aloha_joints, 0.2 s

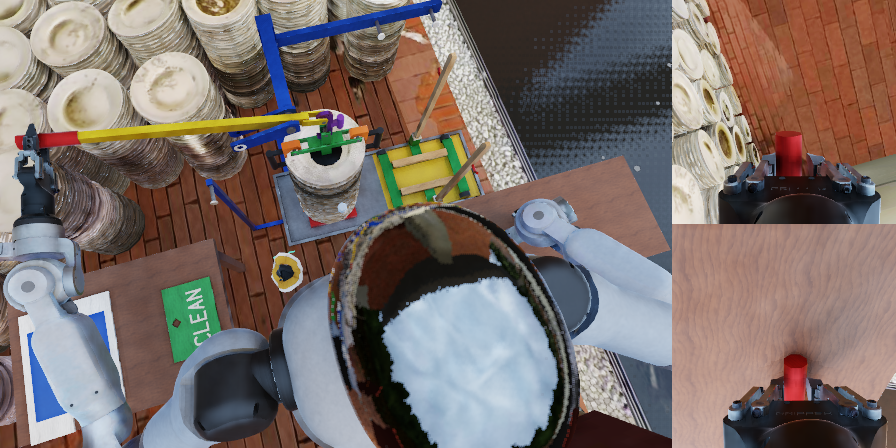R joints -138 34 64 132 -58 -19 -65, 129 -505 485, 10 -42 -90, 98 22 0, 24. L joints 86 -42 -69 -106 -132 18 -7, 529 515 825, 100 -8 1, -3 -28 96, 34. Camera 50 58 1474, 22 -6 -97, -28 -96 0
[1.507, -0.730, -1.196, -1.852, -2.310, 0.309, -0.121, 0.33, -2.410, 0.585, 1.115, 2.304, -1.017, -0.337, -1.141, 0.23]

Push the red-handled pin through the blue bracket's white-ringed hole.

[1.502, -0.750, -1.172, -1.848, -2.308, 0.280, -0.111, 0.32, -2.425, 0.604, 1.157, 2.321, -1.009, -0.312, -1.157, 0.00]
